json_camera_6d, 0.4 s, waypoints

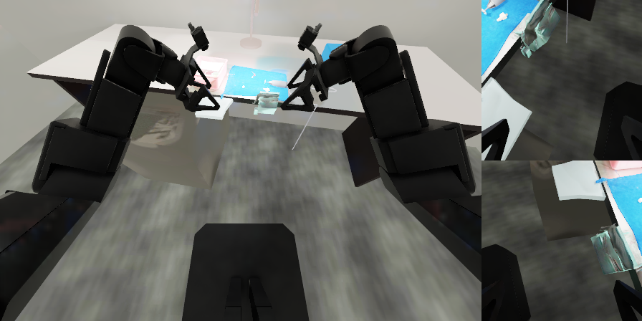R 136 -186 382, -67 14 73, 34 -82 46, 99. L -84 -186 384, 66 15 73, 33 82 -47, 99. Base. Camera 376, 0 -50 -86
{"right": {"position": [0.136, -0.186, 0.382], "rotation": [-0.662, -0.560, -0.497, 0.343, -0.817, 0.463], "gripper": 0.099}, "left": {"position": [-0.084, -0.186, 0.384], "rotation": [0.669, -0.556, -0.494, 0.335, 0.818, -0.467], "gripper": 0.099}, "base": [0.000, 0.000, 0.000]}

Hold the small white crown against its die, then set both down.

{"right": {"position": [0.136, -0.186, 0.382], "rotation": [-0.662, -0.560, -0.498, 0.343, -0.817, 0.463], "gripper": 0.099}, "left": {"position": [-0.084, -0.186, 0.384], "rotation": [0.669, -0.555, -0.495, 0.333, 0.819, -0.468], "gripper": 0.099}, "base": [0.019, 0.000, 0.000]}
